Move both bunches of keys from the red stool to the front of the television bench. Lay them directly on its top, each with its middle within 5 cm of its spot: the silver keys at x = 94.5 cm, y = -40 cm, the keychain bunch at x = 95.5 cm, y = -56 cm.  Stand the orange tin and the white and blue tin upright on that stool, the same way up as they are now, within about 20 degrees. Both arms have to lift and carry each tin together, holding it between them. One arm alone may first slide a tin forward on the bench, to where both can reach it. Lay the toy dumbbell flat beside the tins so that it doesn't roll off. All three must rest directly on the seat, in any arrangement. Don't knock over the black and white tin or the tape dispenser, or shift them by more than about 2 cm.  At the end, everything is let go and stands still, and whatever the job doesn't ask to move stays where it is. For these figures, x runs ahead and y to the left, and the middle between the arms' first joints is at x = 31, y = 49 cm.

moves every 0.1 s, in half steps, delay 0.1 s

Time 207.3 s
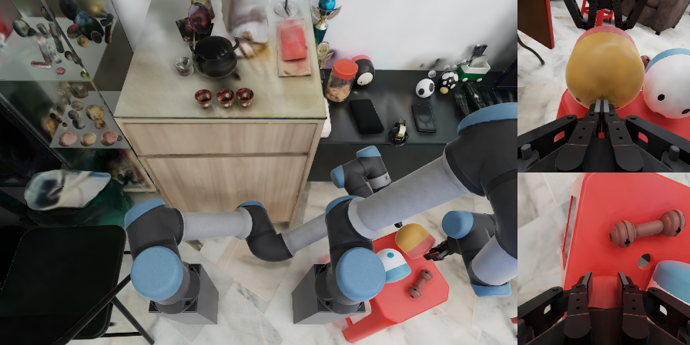C559 R654760319477597497420479444030 L634762347543550425421480442001

R491510505 L501516482
R491508505 L501514482
R491510505 L501514482
R491510505 L500514484
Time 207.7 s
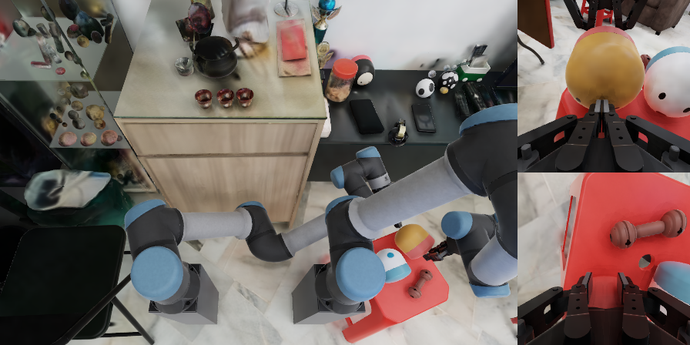C559 R654761319477597497420479444030 L634763347543550425421480442001

R491510505 L500516484
R491508505 L500514484
R491506505 L500514484
R491504505 L500512484
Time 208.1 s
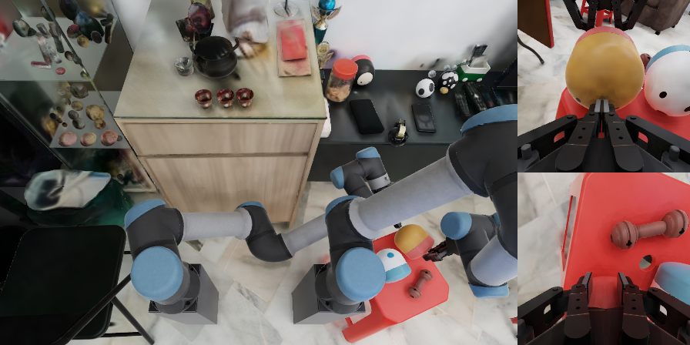C559 R654761319476597497420479444030 L634764347543550425421480442001

R491502505 L500510484
R491502505 L500510484
R491502505 L500510484
R491502505 L500510484
R491502505 L500510484
R491502505 L500510484
R491502505 L500510484
R491502505 L500510484
R491502505 L500510484
R491502505 L500510484
R491502505 L500510484
R494502501502500500540 L496510487
R496502497502500500540 L493510491
R499502494502500500540 L491508495
